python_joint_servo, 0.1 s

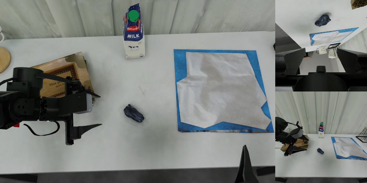R joints 3 2 0 -4 1 1, 243 -248 259, 99 5 -9, -5 100 1, 84. L joints -1 108 57 -18 48 79, 363 122 146, 21 -77 -60, 97 12 19, 74. Camera 152 -5 702, 44 3 -90, 3 -100 -2
right.servo_j([0.056, 0.026, 0.009, -0.065, 0.017, 0.009])
right.gripper.move(0.084)
left.servo_j([-0.018, 1.877, 0.991, -0.313, 0.835, 1.374])
left.gripper.move(0.074)

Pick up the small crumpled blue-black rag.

left.servo_j([-0.075, 2.049, 1.225, -0.587, 0.794, 1.560])
left.gripper.move(0.073)
